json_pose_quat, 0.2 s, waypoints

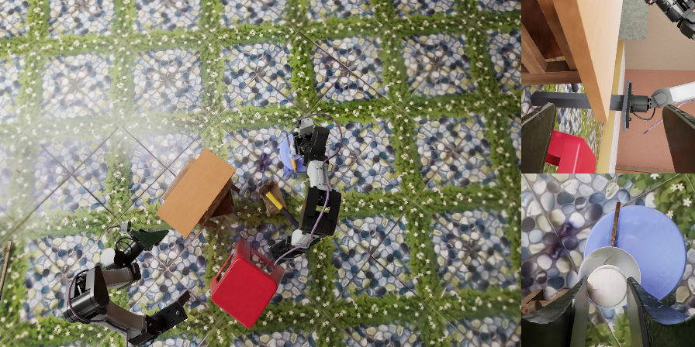R 369 -547 404, 71 -10 -69, -16 -99 -2, 30. L 308 141 398, 35 -93 -12, -6 -15 99, 87. Camera 165 -240 1483, 15 -8 -99, -49 -87 0
{"right": {"position": [0.369, -0.547, 0.404], "rotation": [0.022, 0.917, -0.077, 0.391], "gripper": 0.030}, "left": {"position": [0.308, 0.141, 0.398], "rotation": [0.644, 0.743, 0.092, 0.155], "gripper": 0.087}}

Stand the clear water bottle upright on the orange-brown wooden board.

{"right": {"position": [0.379, -0.531, 0.462], "rotation": [0.060, 0.895, -0.080, 0.436], "gripper": 0.000}, "left": {"position": [0.307, 0.144, 0.411], "rotation": [0.639, 0.745, 0.048, 0.185]}}
